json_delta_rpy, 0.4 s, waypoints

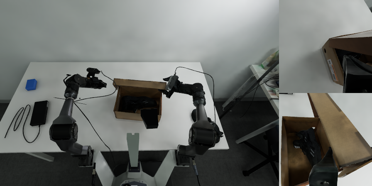R 361 -173 284, 51 70 -50, 86 -42 29, 70. L 374 193 263, 45 -50 -74, -42 -85 31, 0. Camera -191 -11 1037, 55 -2 -84, 0 -100 2

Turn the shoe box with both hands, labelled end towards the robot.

{"right": {"position": {"x": -56.7, "y": -14.0, "z": -41.8}, "rotation": {"roll": -6.1, "pitch": 2.3, "yaw": -1.1}, "grip": 0.85}, "left": {"position": {"x": 0.1, "y": 0.0, "z": 0.1}}}
